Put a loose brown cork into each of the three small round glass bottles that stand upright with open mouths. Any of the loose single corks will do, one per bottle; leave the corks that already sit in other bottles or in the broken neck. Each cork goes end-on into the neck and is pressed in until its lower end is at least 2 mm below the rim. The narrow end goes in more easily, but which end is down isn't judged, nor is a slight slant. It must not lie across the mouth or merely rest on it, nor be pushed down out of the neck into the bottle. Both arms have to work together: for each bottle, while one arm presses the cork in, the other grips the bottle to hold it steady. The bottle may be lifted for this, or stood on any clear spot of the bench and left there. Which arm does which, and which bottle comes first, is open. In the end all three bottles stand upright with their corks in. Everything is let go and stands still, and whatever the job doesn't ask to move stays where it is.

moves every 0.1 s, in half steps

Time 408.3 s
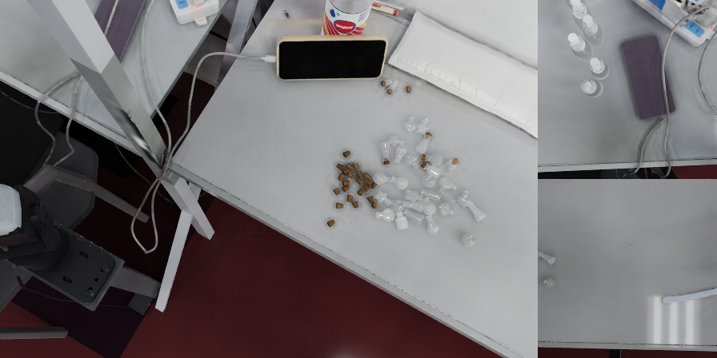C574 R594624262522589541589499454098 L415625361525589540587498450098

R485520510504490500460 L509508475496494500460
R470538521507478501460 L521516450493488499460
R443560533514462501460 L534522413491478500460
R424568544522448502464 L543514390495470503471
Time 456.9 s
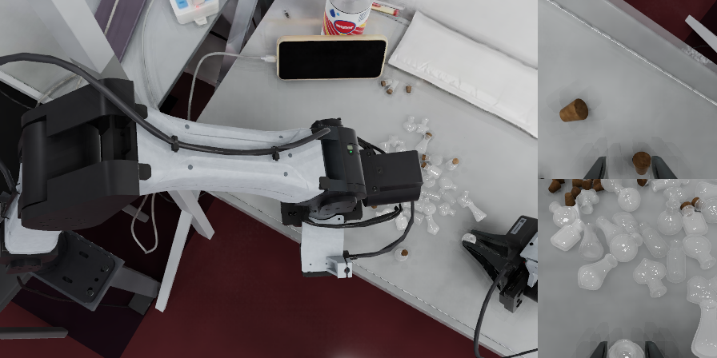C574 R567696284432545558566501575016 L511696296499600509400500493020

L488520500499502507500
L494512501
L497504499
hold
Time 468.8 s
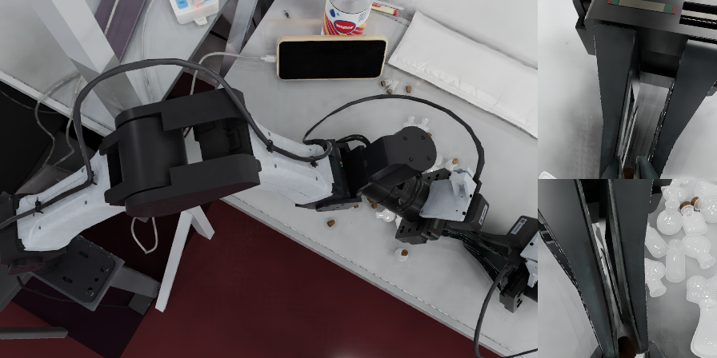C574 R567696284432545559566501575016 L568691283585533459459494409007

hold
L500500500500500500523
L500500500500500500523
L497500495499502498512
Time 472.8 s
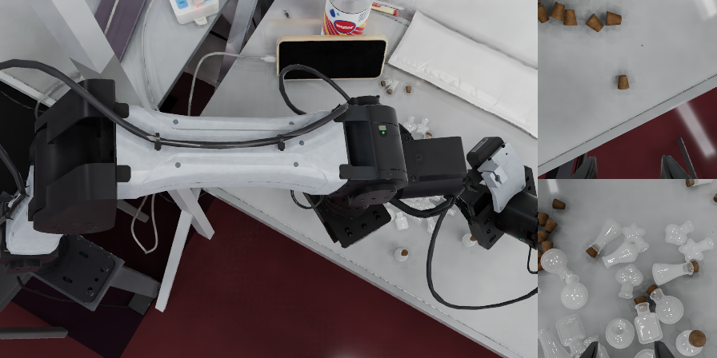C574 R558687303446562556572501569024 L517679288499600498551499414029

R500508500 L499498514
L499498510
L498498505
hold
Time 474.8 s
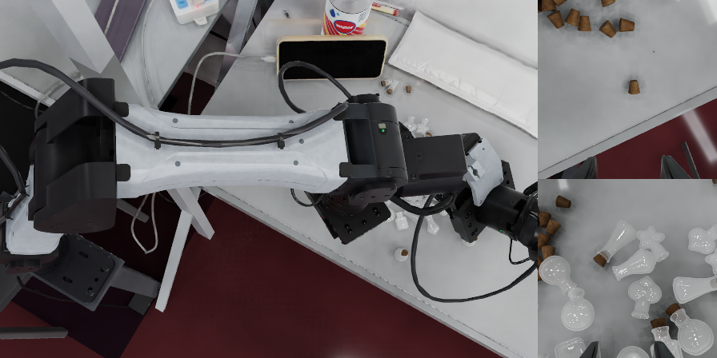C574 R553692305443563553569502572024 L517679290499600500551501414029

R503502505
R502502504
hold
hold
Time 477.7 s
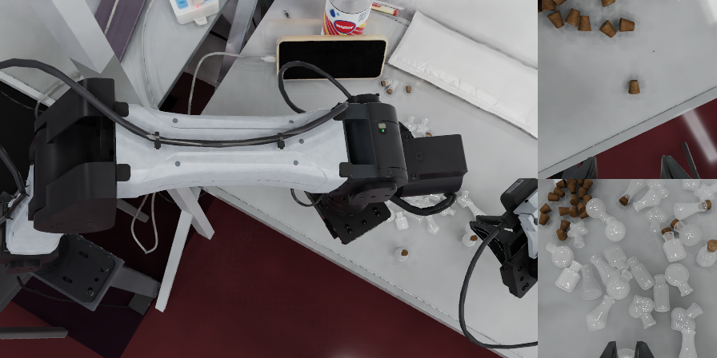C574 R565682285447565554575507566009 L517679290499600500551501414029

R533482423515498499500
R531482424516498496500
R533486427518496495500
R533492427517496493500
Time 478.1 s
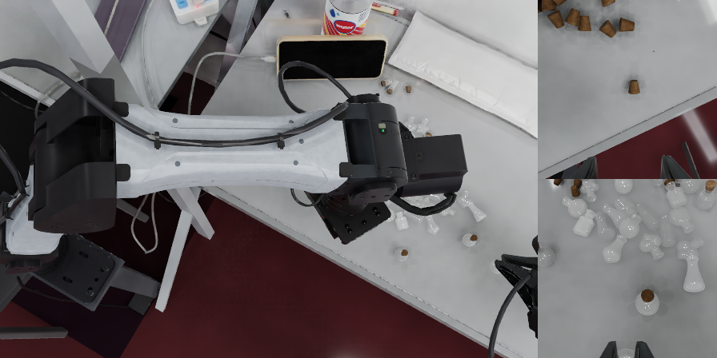C574 R571681274448565556577508563009 L517679290499600500551501414029

R527496437517496493500
R515510460517494493500
R504524477515492494500
R495534487511494499500
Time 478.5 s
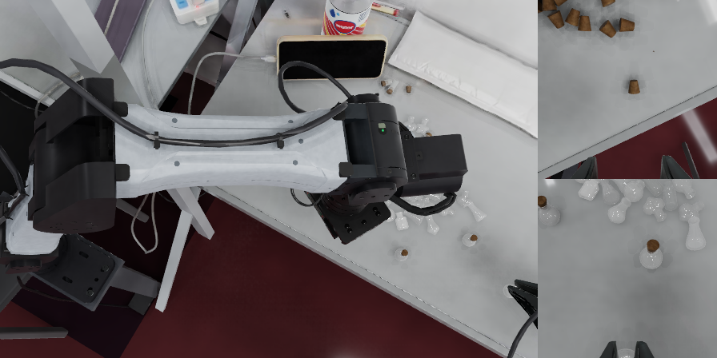C574 R575685266450564557577503564009 L517678290499600500551501414029

R493536492508496502500
R493526495506498503500 L501522502
R493516495506500503500 L499538503
R494508497506502503500 L497548504
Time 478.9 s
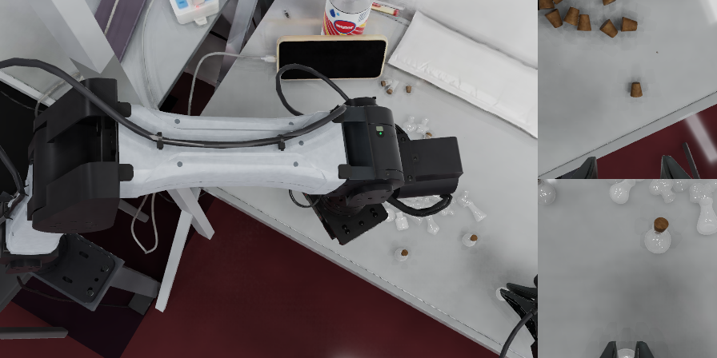C574 R575690265449564557576502565009 L517681290498600500552501414029

R495506496506502503500 L499546503
R494504497505502504500 L501540502
R494502497505502504500 L501536502
R494502497505502504500 L500532500
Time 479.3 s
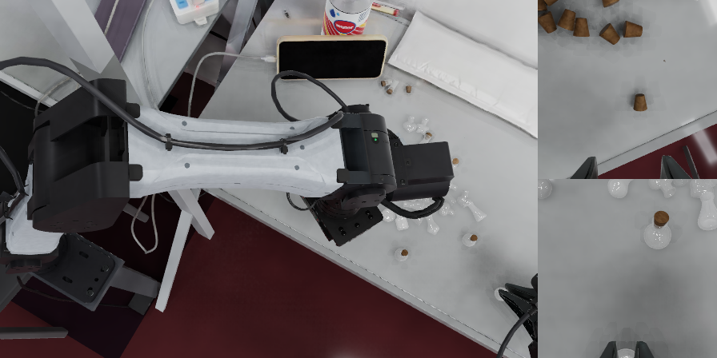C574 R575691265450564558576501565009 L516686290499600500552501414029

R494504497506500506500 L502532499
R494506497506500506500 L501534497
R495504498505500504500 L502536495
R496502497 L500532496
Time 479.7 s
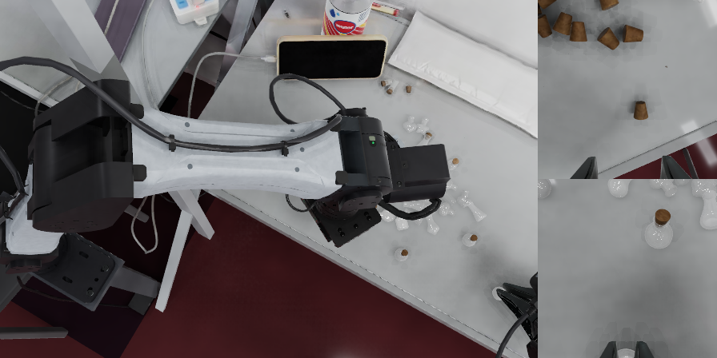C574 R575692265449563558576502565009 L516688290500600500552500415029

R497504495 L500528496
R496504493 L500526496
R496504493 L500524496
R496504493 L503524496
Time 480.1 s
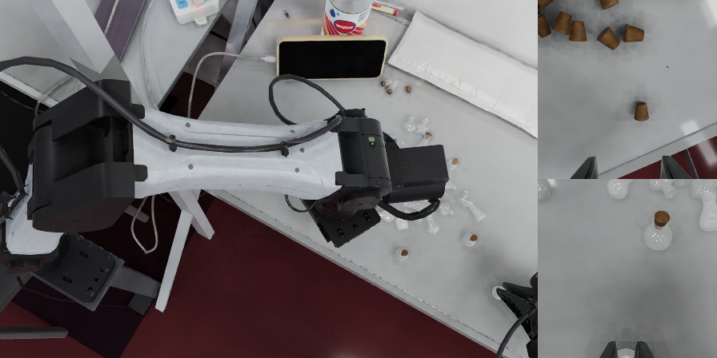C574 R575692266448563558576502565009 L516688290500600500552500415029

R496504493 L503522496
R496504493 L500522496
R496504493 L498522496
R496504493 L496518497
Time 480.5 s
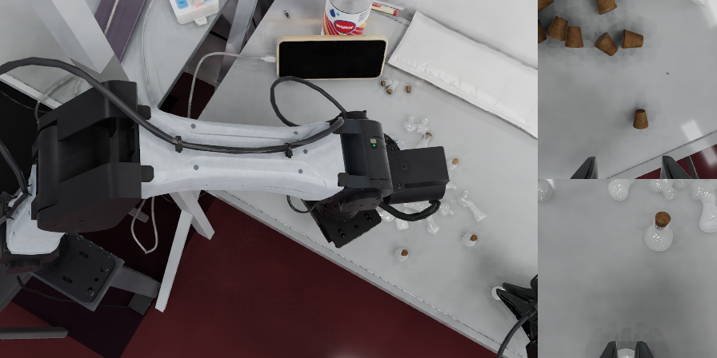C574 R575692265448562559576501565009 L517690290499600500552501415029

R497504495 L497510499
R498504496
R498504496
R498504496
R498504496
R501504497
R501504497
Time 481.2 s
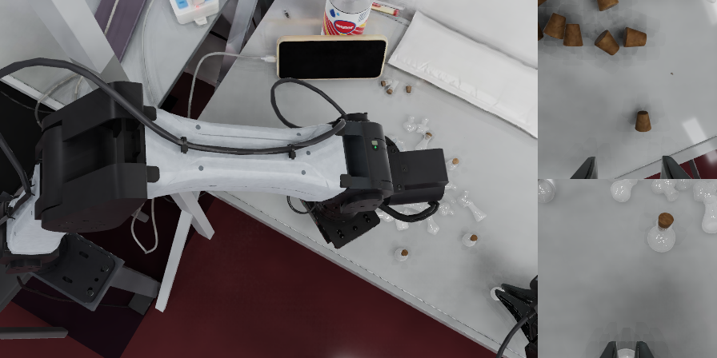C574 R575692265448561560576501565009 L516691290498600500552501415029

R501504497497500499524 L502500499500500500490
R501504497499500498524 L502500499500500500490
R501498502502502499513 L500500500500500500495
R504490507
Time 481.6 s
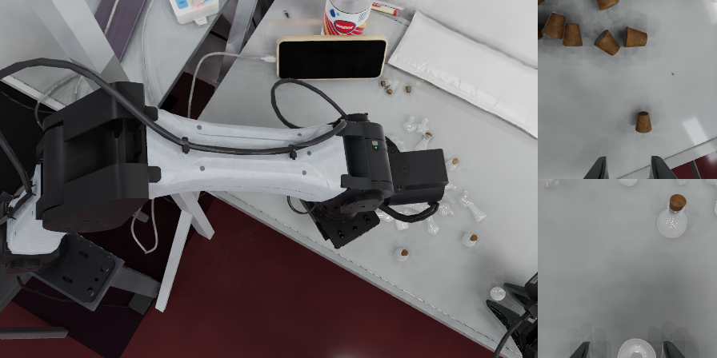C574 R574694264448564557576503565032 L516691290498600500552501415020

R504488507505502502500
R504488507505502502500
R505488509507502501500 L502504499
R503488510507500501500 L503508496499498498500
R504490507514500508500 L503516494
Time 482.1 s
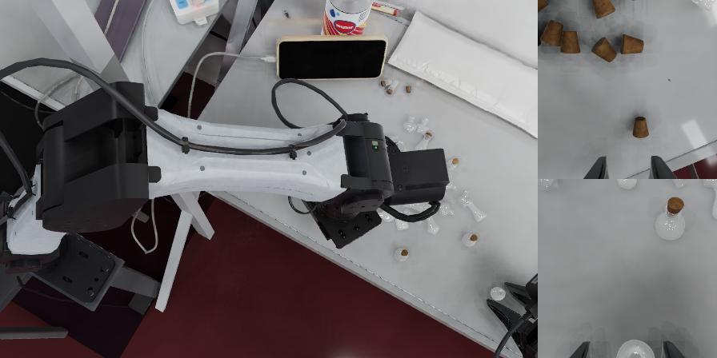C574 R574694264448562559576502565032 L517691290499600500552501415020

R505492504521500514500 L500526491499496503500
R506496506519500510500 L495524491
R504498507523498513500 L494524489
R504498507526496515500 L495520491
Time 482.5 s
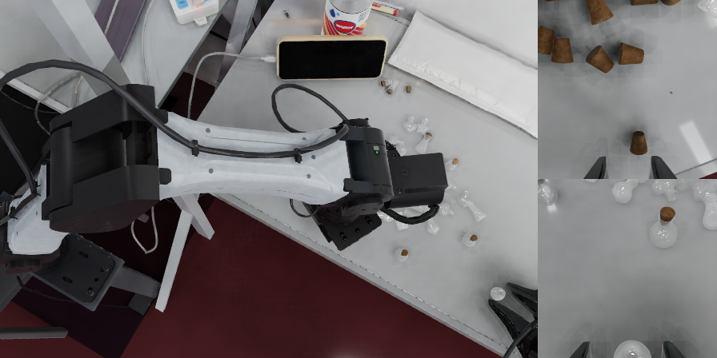C574 R575694264444553564577504564032 L518694290499600500554501416020

R503500505524496514500 L496518493
R507502508520496503500 L493520492
R508504511514498497500 L493520492
R508506510508498498500 L493518492
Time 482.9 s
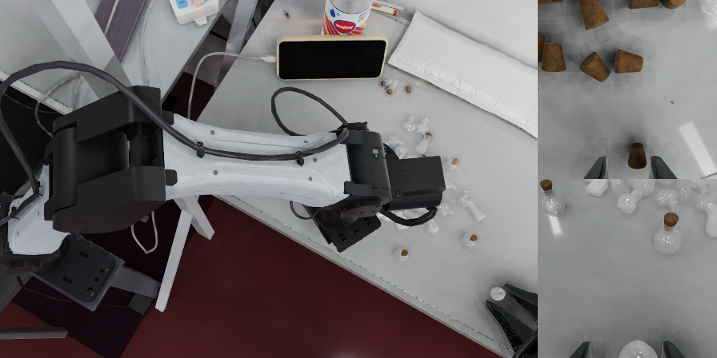C574 R574695264442545568577503564032 L518696290499600500554501416020

R506508506 L496516493
R505508504 L499514494
R506506506 L499512494
R507504505 L499508494
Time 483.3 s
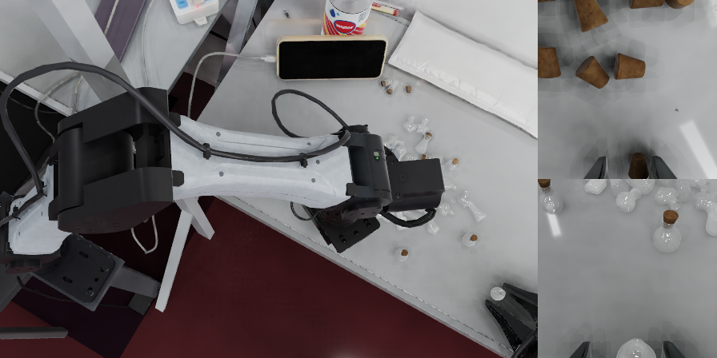C574 R574695264441545568576503564032 L518698290498600500554501416020

R507504505 L499504494
R507504505 L499502494
R507504505 L499502494
R505502504 L499502494
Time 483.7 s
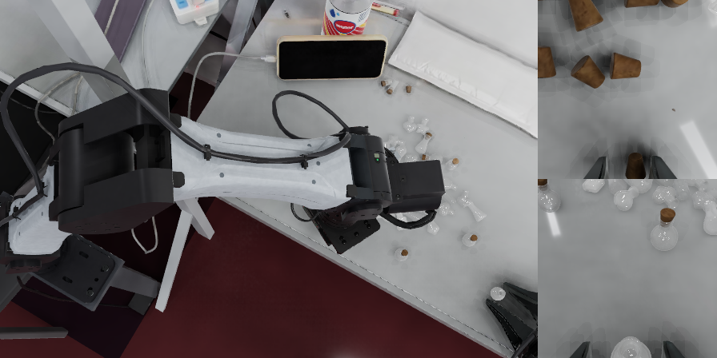C574 R575696264441544568576502565032 L518698290498600500554501416020

R504500503 L498502496
hold
hold
hold
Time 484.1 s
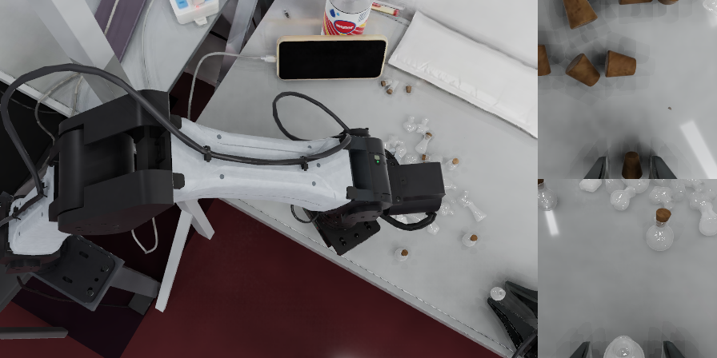C574 R575696265442544568576501565032 L518698289498600500553501415020

hold
R499500498500500500478 L498502501500498500487
R499500498500500500478 L500502500500498500487
R497500499500500500489 L500500500500498500495
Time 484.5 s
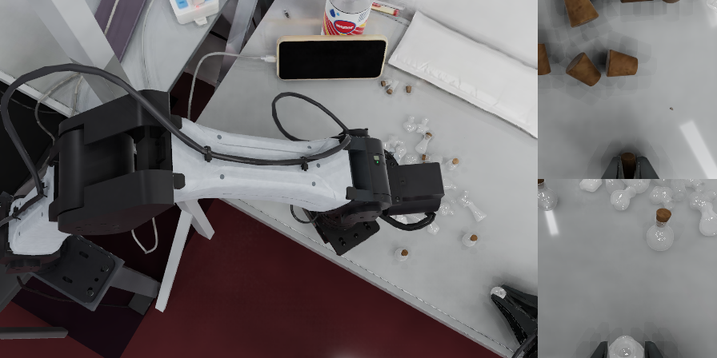C574 R575696265442544568576500565016 L518698289498600500554501416008

R497500499500500500494
R499500498500500500494
R499500498500500500494
R497500499500500500504 L505492502501500497500
R497500499 L512484500
R497500499 L512472500
R499500498 L513462502
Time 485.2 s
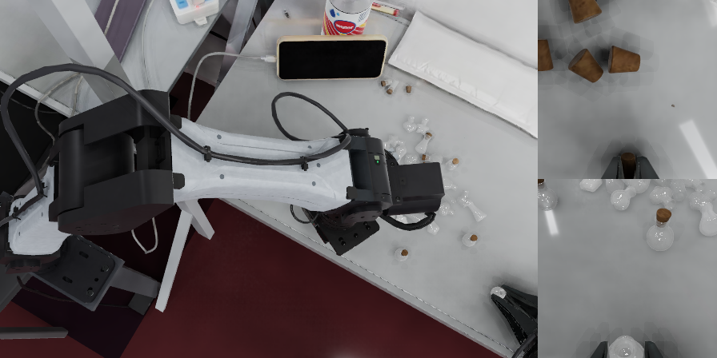C574 R575696265442544568576500565016 L517698289497600500554502416008

R499500498 L512456500
R498500501 L507454501500502496500
R500500500 L510456501499480494500
R497500499 L521456500501460490500
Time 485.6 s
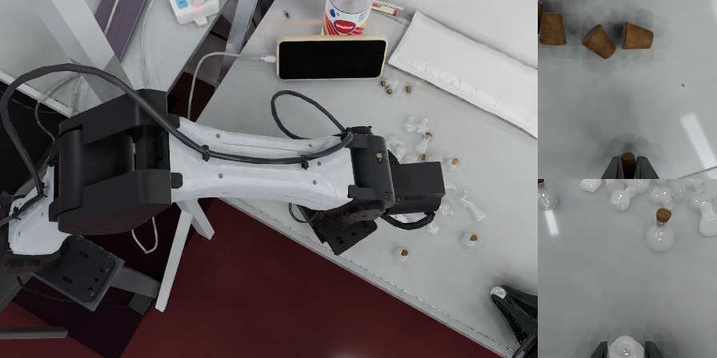C574 R575696265442544568576500565016 L516697289494600500558503418008

L526456502503430489500
L528458501503408489500
L528462501503392489500
L525466500502384492500
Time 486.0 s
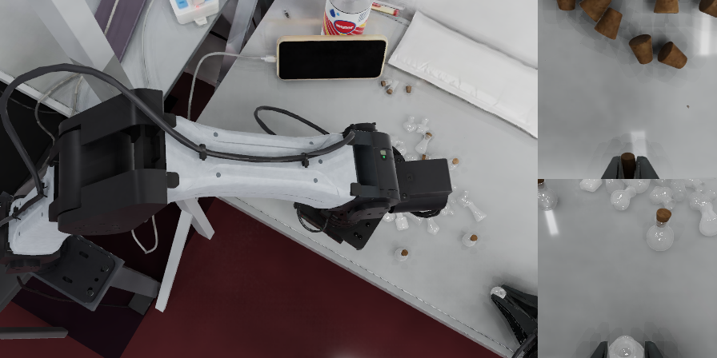C574 R575696265442544568576500565016 L518694289496600500587504450008

L522470499503380494500
L524476498502380495500
L522492499502390495500
L518504499500398496500
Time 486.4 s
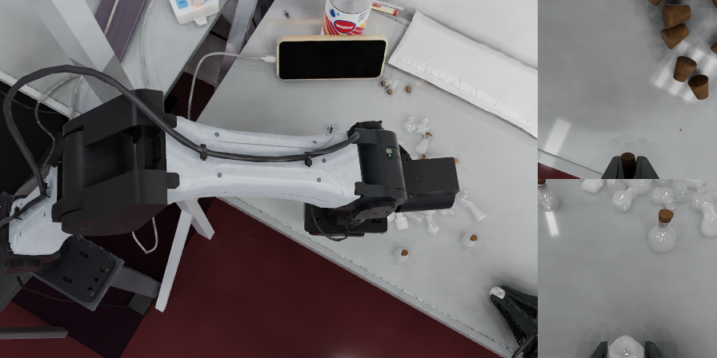C574 R575696265441544568576501565016 L519693289497600500600503504008

L515514499500430496500
L513520500500458496500
L506522499499480498500
L497524499499490503500
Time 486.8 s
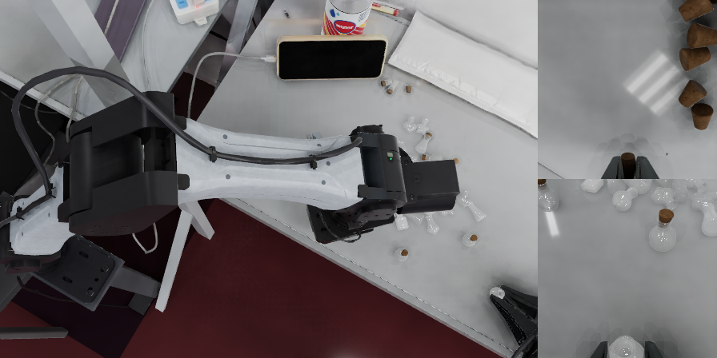C574 R575696264441544568576501565016 L521696290499600501596501526008

L496516497
L497510499
L499504498
hold
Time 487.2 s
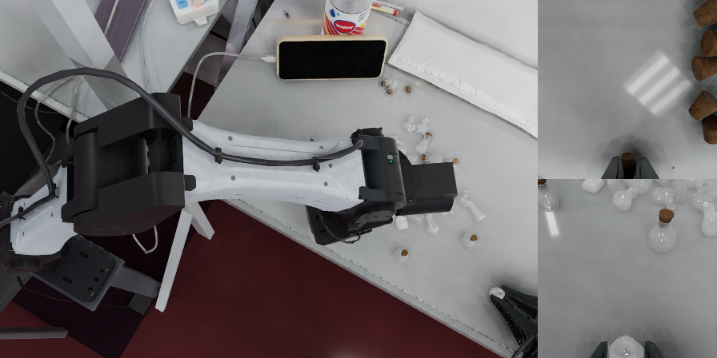C574 R575696264441544568576501565016 L521698290498600501596502528008

L499502498500500500522
L499502498500500500522
L499502498500500500513
hold
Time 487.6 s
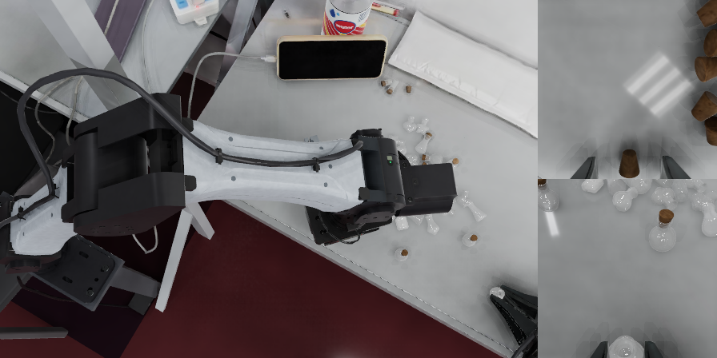C574 R575696264441544568576501565016 L521698290498600501596502528029

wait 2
L500494500
L500488500
L500474500
L503460501
L507448501
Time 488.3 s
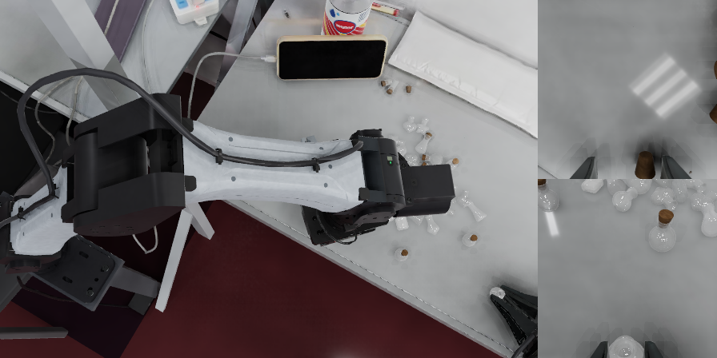C574 R575696264441544568576501565016 L519698289494600500596505528029

L519438501500500491500
L522444502500520488500
L520452503500540491500
L518454504500572491500
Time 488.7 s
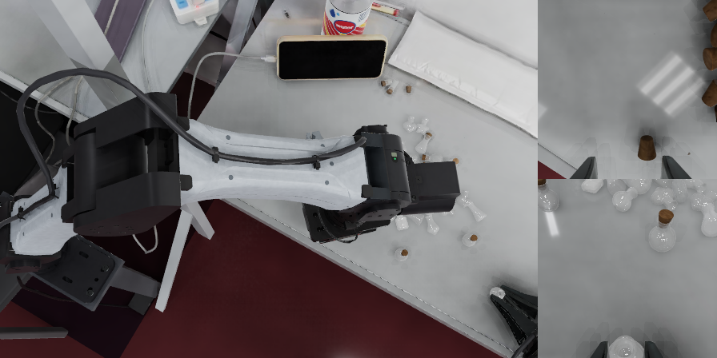C574 R575696264441544568576501565016 L519695289493600500597506523029

L521456505500594491500
L516460505501610493500
L516462505501618493500
L516462505501620493500
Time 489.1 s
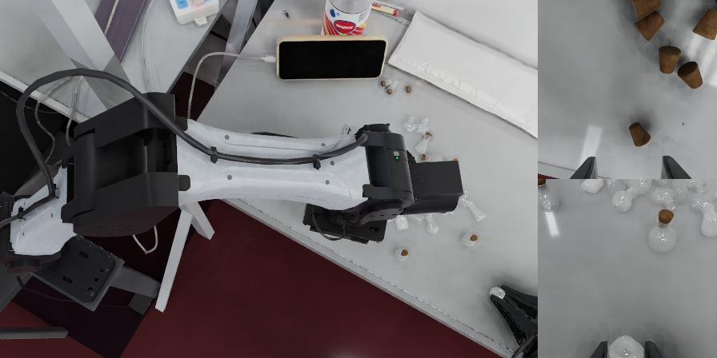C574 R575696264441544568576501565016 L519694289494600500597506477029

L517462507502622495500
L516460509502624495500
L519462510503624494500
L516466512503624494500
